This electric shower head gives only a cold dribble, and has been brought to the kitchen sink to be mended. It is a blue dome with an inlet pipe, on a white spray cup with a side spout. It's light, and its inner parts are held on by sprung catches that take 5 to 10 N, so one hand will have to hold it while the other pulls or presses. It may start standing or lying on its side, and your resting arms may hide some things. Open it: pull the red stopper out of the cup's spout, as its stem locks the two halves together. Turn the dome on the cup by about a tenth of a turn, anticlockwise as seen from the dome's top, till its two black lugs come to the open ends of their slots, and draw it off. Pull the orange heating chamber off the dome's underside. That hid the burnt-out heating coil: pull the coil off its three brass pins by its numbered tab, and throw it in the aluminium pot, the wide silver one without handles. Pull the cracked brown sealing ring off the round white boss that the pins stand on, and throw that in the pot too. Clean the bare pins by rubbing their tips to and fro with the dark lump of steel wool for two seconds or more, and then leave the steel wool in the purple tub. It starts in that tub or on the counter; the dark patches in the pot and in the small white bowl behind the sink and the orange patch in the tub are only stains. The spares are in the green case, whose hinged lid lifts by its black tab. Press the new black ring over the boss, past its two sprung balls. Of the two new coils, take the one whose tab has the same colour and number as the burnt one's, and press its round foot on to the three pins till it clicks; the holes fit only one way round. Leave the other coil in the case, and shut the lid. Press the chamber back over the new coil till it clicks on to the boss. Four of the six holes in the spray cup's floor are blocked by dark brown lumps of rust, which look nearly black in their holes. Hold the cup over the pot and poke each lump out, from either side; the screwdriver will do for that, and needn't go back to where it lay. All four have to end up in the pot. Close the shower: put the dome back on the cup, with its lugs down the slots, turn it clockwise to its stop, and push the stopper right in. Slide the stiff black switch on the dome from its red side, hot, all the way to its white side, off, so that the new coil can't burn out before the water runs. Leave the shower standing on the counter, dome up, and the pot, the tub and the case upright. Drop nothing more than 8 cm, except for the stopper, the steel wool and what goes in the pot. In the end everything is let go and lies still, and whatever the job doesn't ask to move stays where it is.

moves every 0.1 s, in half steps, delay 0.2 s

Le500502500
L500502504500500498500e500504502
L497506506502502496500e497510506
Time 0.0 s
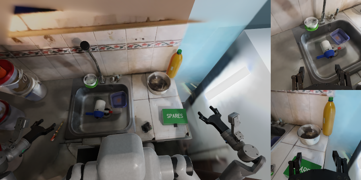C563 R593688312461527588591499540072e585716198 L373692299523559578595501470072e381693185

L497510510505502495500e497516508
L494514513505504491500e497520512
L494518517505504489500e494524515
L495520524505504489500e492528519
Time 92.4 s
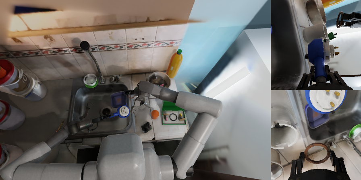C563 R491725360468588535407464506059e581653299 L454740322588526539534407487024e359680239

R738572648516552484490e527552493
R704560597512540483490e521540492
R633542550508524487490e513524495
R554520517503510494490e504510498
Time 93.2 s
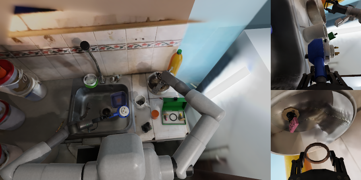C563 R547740401500582558413472541059e588665298 L454740322588526539534407487024e359680239

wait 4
R500500500500500500514
R500500500500500500514
R500500500500500500512
hold
hold
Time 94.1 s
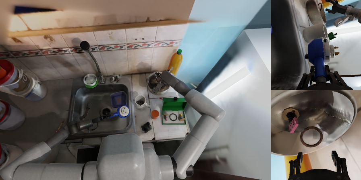C563 R547740401501582558413472541069e588665298 L454740322588526539534407487024e359680239

hold
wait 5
R488498497500500504500e500498500
R457490487500502514500e500494498
R417480468499506524500e500488498
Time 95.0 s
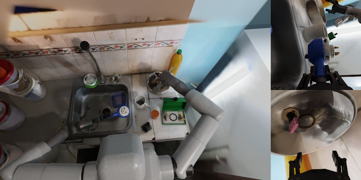C563 R547740401500582557414471541071e588665298 L454740322588526539534407487024e359680239

R385472448496510532500e498484498
R368468424491514537500e498480498
R363468399486514537500e497476496
R372474376478516532500e497474496
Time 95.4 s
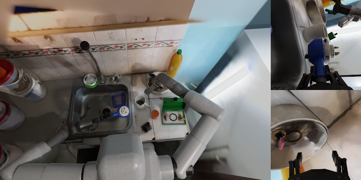C563 R530737393488582556424456549071e588663298 L454740322588526539534407487024e359680239

R390482360473516527500e497474494
R413490349471516521500e499474492
R439498352471514511500e499476492
R462502366473510505500e499480494
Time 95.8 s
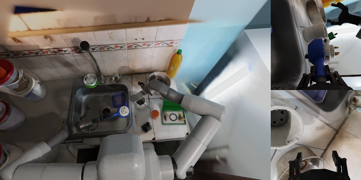C563 R506734367476587543443451567071e587658297 L454740322588526539534407487024e359680239

R478502395480508502500e498484496
R490500436488504499500e500490496
R497498475e500496500
R499498494
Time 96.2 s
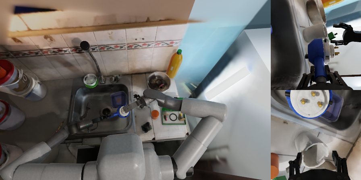C563 R499735343476593529451462579071e587655296 L454740322588526539534407487024e359680239

hold
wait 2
R517534458491500493500e500500500
R561604360467498472500e500504502
R603642277449496458500e497508506
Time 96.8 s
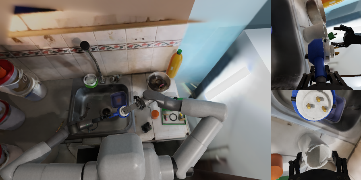C563 R499735340477593528451465580071e587655296 L454740322588526539534407487024e359680239

R595610300454496464500e497508506
R548546403478496483500e498504504
R511510477497498496500
hold
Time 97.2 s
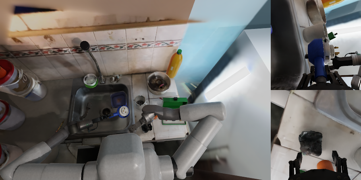C563 R515756306499600501446499584071e587656296 L454740322588526539534407487024e359680239

hold
hold
hold
R500512500
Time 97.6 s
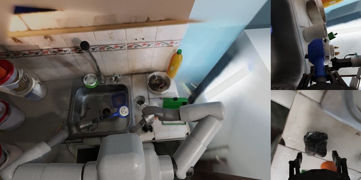C563 R515757305500600500445500584071e587656296 L454740322588526539534407487024e359680239

R502524500
R504532498
R504532498498502500500
R504532497
R504532497
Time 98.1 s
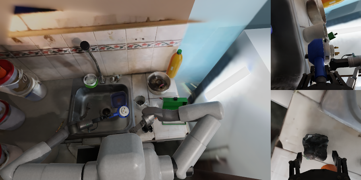C563 R515761305500600501445499584071e586658298 L454740322588526539534407487024e359680239

R502524496
R500514498
R500506500500502500460
R502504500500502500460
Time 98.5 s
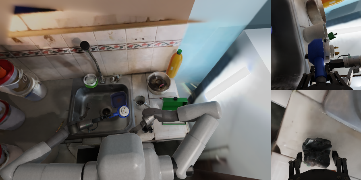C563 R516766304500600500445500584071e586661299 L454740322588526539534407487024e359680239

R502502500500500500460
R502502500500500500460
R502500500500500500460
R500500500498500500460
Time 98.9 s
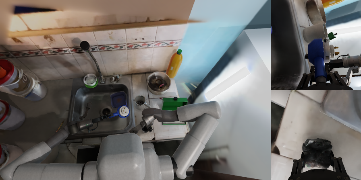C563 R516767305500600500446499584052e585661299 L454740322588526539534407487024e359680239

R500488500
R500476500
R498468502
R498468502
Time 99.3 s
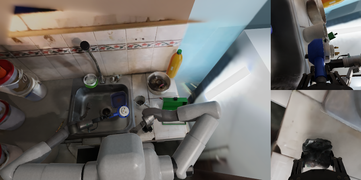C563 R516765304500600499446501584052e586660299 L454740322588526539534407487024e359680239

R500468502
R500480502
R498480502
R498474500
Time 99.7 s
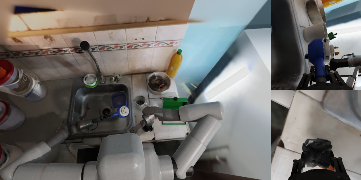C563 R516760304500600500446500584052e587657297 L454740322588526539534407487024e359680239

R498468502
R498468502
R498468502
R498480502e499480492
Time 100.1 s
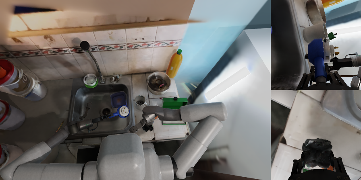C563 R516755304500600499446501584052e588655295 L454740322588526539534407487024e359680239

R500492502e497486496
hold
hold
hold
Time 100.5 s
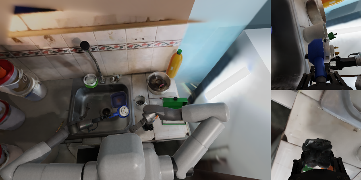C563 R516752305500600500446500584052e588652294 L454740322588526539534407487024e359680239

R485488510502500502490e492490501
R449460540507498513490e480470502
R406422577515494526490e464444498
R374386596520494535490e453428492
R360362590522494537490e447424486
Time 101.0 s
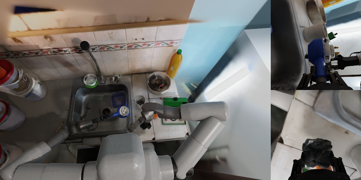C563 R509747309493600501445495583052e585648294 L454740322588526539534407487024e359680239

R373366571520494535490e454434482
R414404544513494524490e470456484
R465458520507498509490e487480492
R493490505
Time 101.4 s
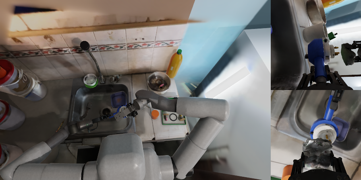C563 R483723323468594512446472579052e577635292 L454740322588526539534407487024e359680239

hold
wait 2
R496506502
R494514501
R494518501
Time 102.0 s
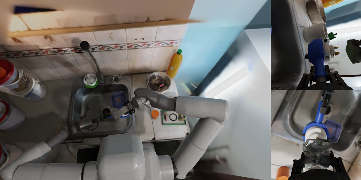C563 R481720325466593514446469578052e575633291 L454740322588526539534407487024e359680239

R496518502
R496516503
R496514503
R498514504
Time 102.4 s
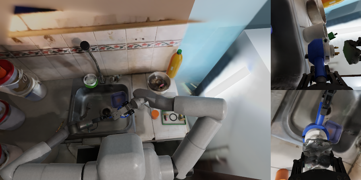C563 R479722325466593513446469578052e574634292 L454740322588526539534407487024e359680239

R498512502
R498510502
R498510504
R498510504
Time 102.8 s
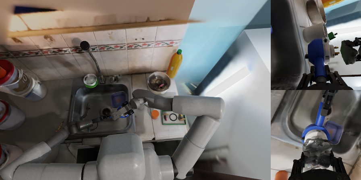C563 R478724325466593513446469578052e573635294 L454740322588526539534407487024e359680239

R500510502
R500508502
R500508502
R498508502
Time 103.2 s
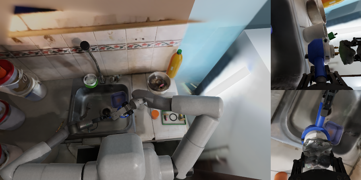C563 R478726326466593513446469578052e572635295 L454740322588526539534407487024e359680239

R498508502
R500510502
R500510504
R500508502
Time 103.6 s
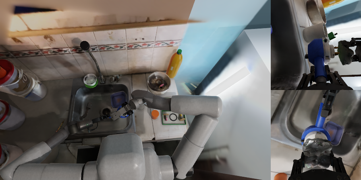C563 R477727326466593513446469578052e571636295 L454740322588526539534407487024e359680239

R498508502
R500508502
R500506502
R500504502
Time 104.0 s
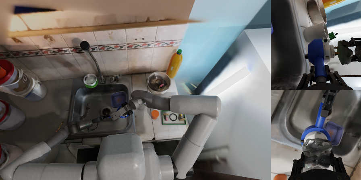C563 R477728326466593514446469578052e571636296 L454740322588527540534407487024e359680239

R502504500
R502504500
R502504502
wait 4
R495500493
R487500488
R480498485
R478498481
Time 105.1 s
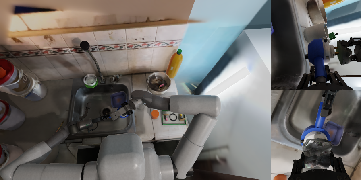C563 R477729326466593514447469579052e570636296 L454740322588527540534407487024e359680239

R493500493
R510504503 L500496500
R519506510
R524508515
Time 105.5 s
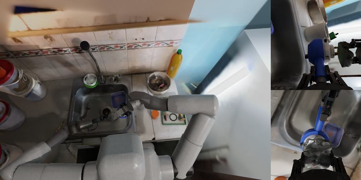C563 R474728325466593514446469578052e569636297 L454741322588527540534407488024e359680239

R526508517
R526508519
R507504505
R491500493
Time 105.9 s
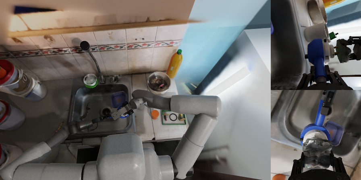C563 R478729328466593513445469578052e571637296 L454741322588527539534407488024e359680239

R480496483
R474494479
R471494474
R471494472
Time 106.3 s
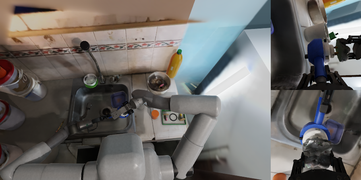C563 R478729328467593514447469579052e571637296 L453741322588527540534407488024e359680239

R490498487
R508504501
R519506510
R524508515
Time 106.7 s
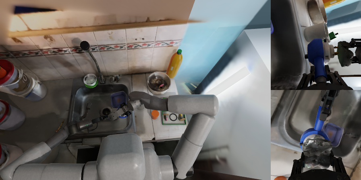C563 R474728325466593514446468578052e569636297 L454741322588527539534407488024e359680239

R526508517
R526508517
R509504505
R493500493
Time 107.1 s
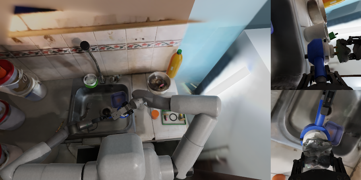C563 R478729328465593513445469578052e571637296 L454740322588527540534407488024e359680239

R480496483
R474494479
R471494474
R471494472
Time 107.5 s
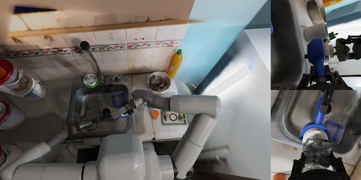C563 R478729328467593514447469579052e571637296 L454740322588527540534407487024e359680239

R490498487
R508504501
R519506510
R524508515
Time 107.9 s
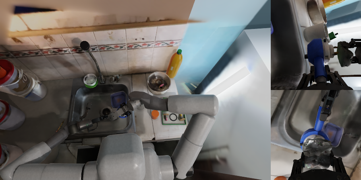C563 R474728325466593514446468578052e569636297 L454740322588527540534407487024e359680239

R526508517
R526508519
R507504505
R491500491
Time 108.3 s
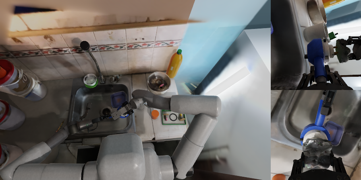C563 R478729328466593513445469578052e571637296 L454740322588527540534407487025e359680239

R482496484
R474494479
R471494474
R471494472
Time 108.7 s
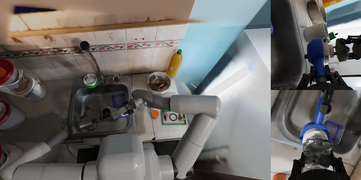C563 R478729328467593514447469579052e571637296 L454740322588527540534407487025e359680239

R490498487
R508504501
R519506510
R524508515
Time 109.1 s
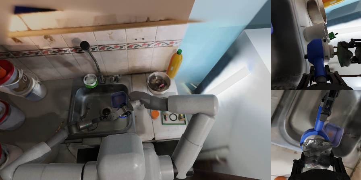C563 R474728325466593514446468578052e569636297 L454740322588527539534407487025e359680239

R526508517
R526508519
R509504507
R497500496
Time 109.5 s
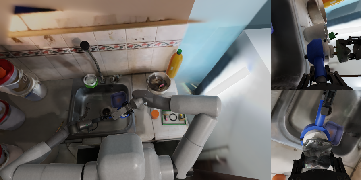C563 R478729328466593513445469578052e571637296 L454740322588527539534407487025e359680239

R487498488
R482496484
R488484484
R495474487
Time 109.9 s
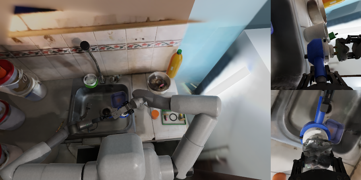C563 R478729328467593514447469579052e571637296 L454740322588527540534407487025e359680239

R501468492
R503466494 L498506502
R503464494 L496510502
R502464496 L494510501
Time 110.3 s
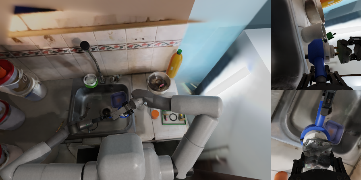C563 R478726326467593513446470579052e572635295 L455739322589525539532406487024e359680239

R502464498 L496508500
R500472498 L498506500
R498482500 L498504498
R496490500 L498504498
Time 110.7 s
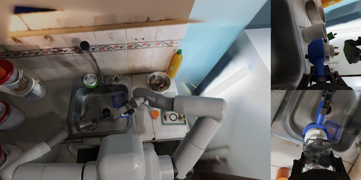C563 R480721325467594513446470579052e573633292 L454739322588526539533407487024e359680239

R496492500
R496492500
R496492500
R496492500
R498496500
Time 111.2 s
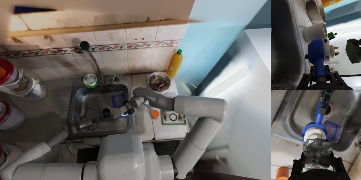C563 R480719325467593513446470578052e574633292 L454740322588526539534407487024e359680239

hold
R495500505e498502504
R485504522502500502490e490512515
R471514543503502504490e482526532
